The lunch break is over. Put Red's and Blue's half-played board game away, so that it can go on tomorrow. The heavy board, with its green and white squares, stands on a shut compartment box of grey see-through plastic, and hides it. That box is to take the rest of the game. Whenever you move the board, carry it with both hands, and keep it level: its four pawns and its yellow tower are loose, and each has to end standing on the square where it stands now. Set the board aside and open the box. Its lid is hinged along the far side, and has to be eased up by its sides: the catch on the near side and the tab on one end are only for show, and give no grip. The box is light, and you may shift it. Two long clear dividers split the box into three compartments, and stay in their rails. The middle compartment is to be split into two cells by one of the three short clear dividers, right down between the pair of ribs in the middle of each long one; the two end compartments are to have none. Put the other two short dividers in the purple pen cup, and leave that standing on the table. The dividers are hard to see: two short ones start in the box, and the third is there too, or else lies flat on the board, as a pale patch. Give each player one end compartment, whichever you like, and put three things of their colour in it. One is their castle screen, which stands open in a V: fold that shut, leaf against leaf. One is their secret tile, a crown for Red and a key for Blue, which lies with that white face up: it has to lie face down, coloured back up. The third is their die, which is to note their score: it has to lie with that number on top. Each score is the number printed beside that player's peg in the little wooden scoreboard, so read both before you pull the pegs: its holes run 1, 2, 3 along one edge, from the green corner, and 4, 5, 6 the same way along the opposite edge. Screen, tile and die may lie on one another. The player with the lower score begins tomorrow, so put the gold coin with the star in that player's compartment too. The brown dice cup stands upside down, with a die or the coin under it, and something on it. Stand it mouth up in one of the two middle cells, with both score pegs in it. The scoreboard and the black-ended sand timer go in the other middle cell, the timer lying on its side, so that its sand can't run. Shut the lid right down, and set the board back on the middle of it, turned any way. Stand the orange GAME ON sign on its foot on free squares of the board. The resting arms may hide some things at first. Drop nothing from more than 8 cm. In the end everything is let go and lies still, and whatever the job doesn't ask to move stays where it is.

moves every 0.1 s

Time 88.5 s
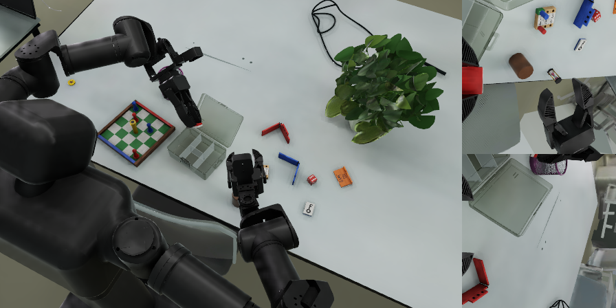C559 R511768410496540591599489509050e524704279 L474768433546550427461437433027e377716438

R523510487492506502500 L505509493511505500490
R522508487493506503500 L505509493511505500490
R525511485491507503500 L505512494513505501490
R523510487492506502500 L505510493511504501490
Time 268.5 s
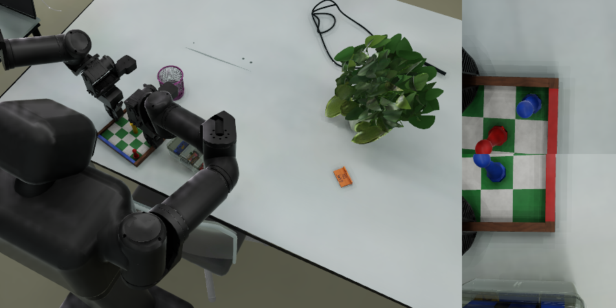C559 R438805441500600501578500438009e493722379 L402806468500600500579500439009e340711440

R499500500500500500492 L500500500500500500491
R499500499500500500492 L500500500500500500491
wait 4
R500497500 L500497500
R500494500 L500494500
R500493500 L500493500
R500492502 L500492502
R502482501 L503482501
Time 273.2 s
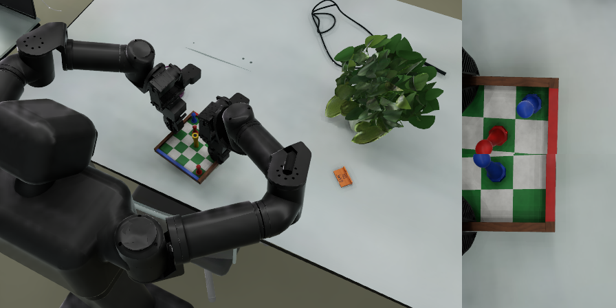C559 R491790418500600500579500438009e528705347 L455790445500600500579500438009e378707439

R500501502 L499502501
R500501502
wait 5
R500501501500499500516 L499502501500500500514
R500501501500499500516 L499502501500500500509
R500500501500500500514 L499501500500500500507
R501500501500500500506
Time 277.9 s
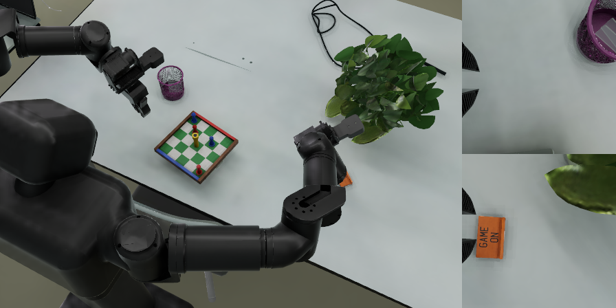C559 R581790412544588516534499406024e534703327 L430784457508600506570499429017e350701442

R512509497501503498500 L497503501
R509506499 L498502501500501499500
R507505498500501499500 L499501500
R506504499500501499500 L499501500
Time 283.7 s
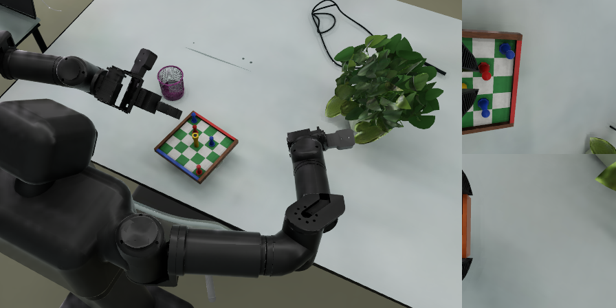C559 R561793418521594527512525404060e534705323 L462764441563576518568459439017e339713439

R465486506506504510490 L525501483500498490500
R479492504504502506490 L514503487499499495500
R479492504504502506490 L514503488500499495500e508518497
R471489505505503508490 L521500489501497491500e511523495
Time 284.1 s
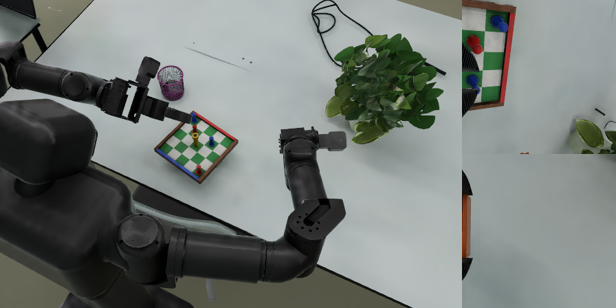C559 R550789419512594532504532405060e534705319 L470764437570568521564452440017e342719438

R465486506506503510490 L525502482499497490500
R479491504504502506490 L515502488499499494500
R480492504503502505490e499506493 L515504488500499494500
R471489505505504508490e499507491 L521502489501497491500
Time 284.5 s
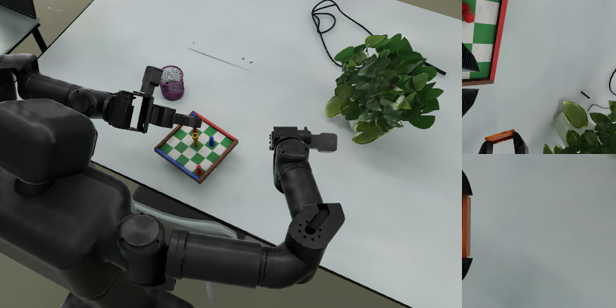C559 R539786421503593537497537407060e534705316 L478763432578558524560445442017e347727437

R464487506506504511490 L524506482499498491500
R479492503504502506490 L513505490499499495500
R480491504504502505490 L514507492500498495500
R472489504505503508490 L520507491501497492500
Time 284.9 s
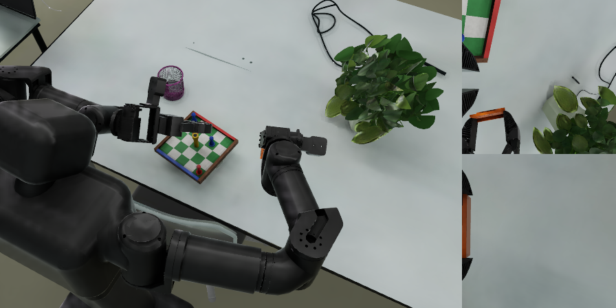C559 R528782423495590543488543410060e534707313 L486764428583549527555439443017e352734434

R464487506506503510490 L523512484500498491500
R478493503503503507490 L513509491500498495500e510521488
R477493503504502507490 L513510491500498495500e510522485
R473489504505503508490 L518509492500497492500
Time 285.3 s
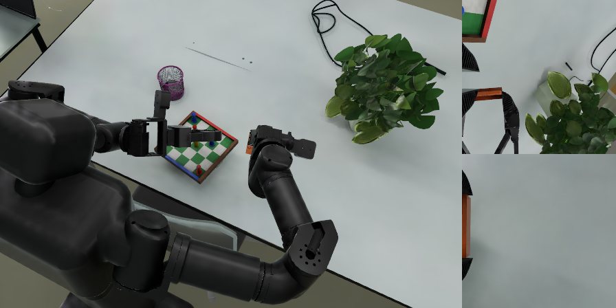C559 R518778424487586549479546414060e532715310 L493766424587539530549433444017e358742429

R470490504505503508490 L518513489499497493500
R477492504504502507490 L514512491500498495500
R488495502502501504490 L514509497
R497498501 L512508503
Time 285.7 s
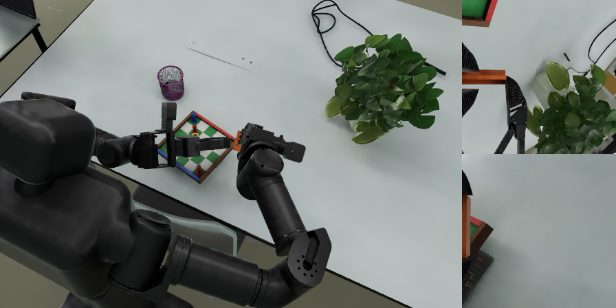C559 R510776425482583553473548416060e530722309 L499770421589533531546430445017e363748424

R500498501e495513500 L511506506
Re494517499 L510504505
L508502504
L507502504
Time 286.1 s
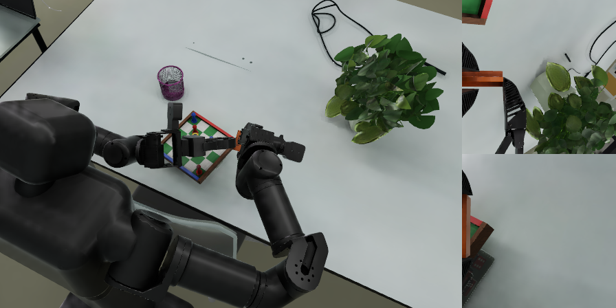C559 R510776425482583553473548416060e529726309 L503772422589534531546430445017e366748423

L506502504
Re493516500 L506502503
Re491520500 L506501503
L505501503
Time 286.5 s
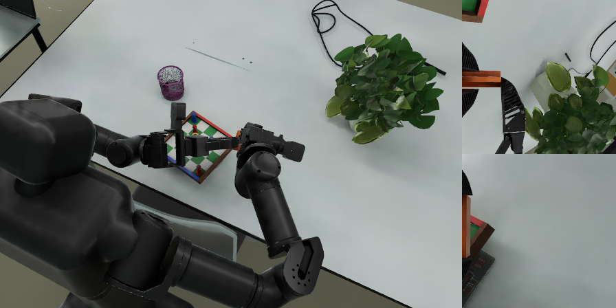C559 R510776425482583553473548416060e527730309 L505772423589534531546430445017e368748423

L503500503
L502499502
L501499501
hold
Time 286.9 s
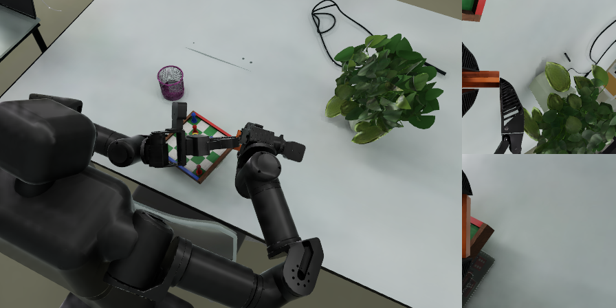C559 R510776425482583553473548416060e527730309 L505772423589534531546430445017e369748423

hold
hold
L500500501500500500483
L500500501500500500483
L500500501500500500489
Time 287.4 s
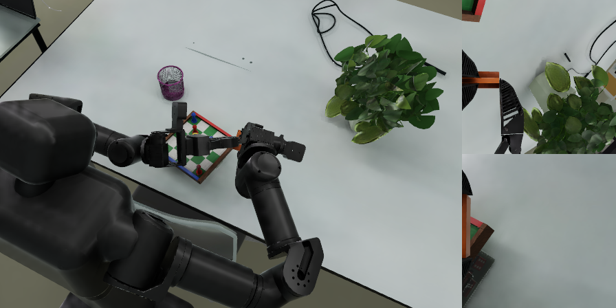C559 R510776426482583553473548416060e527730309 L505772424589534531546430445004e369748423

hold
hold
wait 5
R500500500500500500514
R500500500500500500511
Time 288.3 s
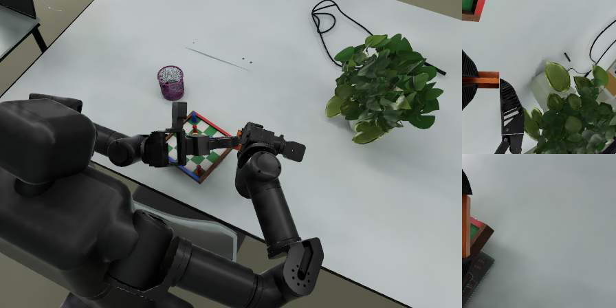C559 R510776426482583553473548416064e527730309 L506772424589534531546430445005e369748423

R500500500500500500509
hold
hold
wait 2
R502490493 L496502501
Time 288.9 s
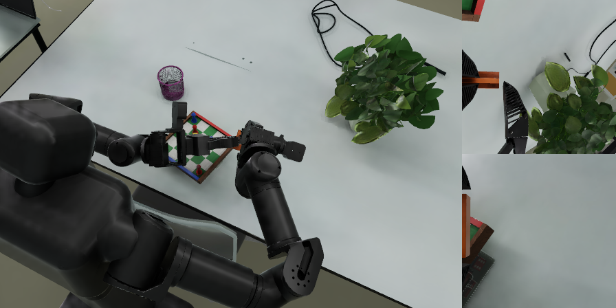C559 R510775425481583553473548416070e527730308 L505772424589534531546430445005e369748423

R505480486 L492504501
R506483491 L492489500499499507496
R503494498e494514499 L494474497497498515496
Re491521502 L501465499499499509496
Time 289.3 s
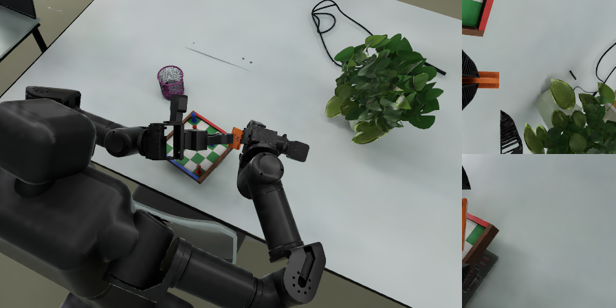C559 R511771422482583553474548416070e527729306 L502768425583546533556436448005e368743427

L489476500500499509496
L471492502498498516496
L481489503499499510496
Re495510501 L480492504499499509496e493494505
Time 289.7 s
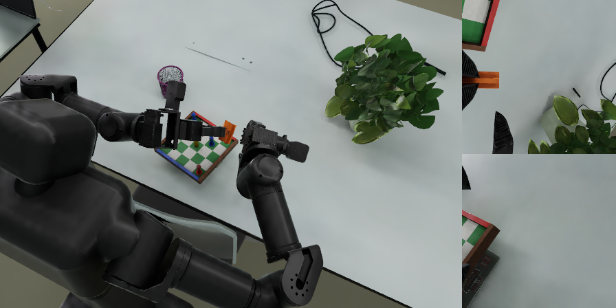C559 R511770422482583553474548416070e525732306 L494764426572560534568446451005e368737431

Re494511501 L469500503498499513496e490493506
L474497503498499510496
L474497503499499511496
L468498504499498514496
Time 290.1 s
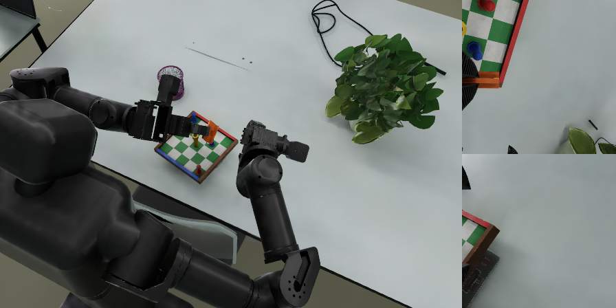C559 R511770422482583553473548416070e524734306 L481765428559574534579459454005e364733434

L474497505499498511496
L474497504499499511496
L467499505498499514496e493475511
L474496505499499511496e495472512
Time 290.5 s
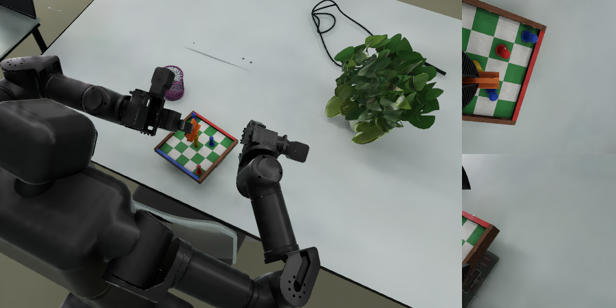C559 R511770422482583553473548416070e524734306 L469765430543584533586472457005e362726437

L475499506500498512496
L474504503499498514496
L477504504499499512496e500472508
L487508504500499509496
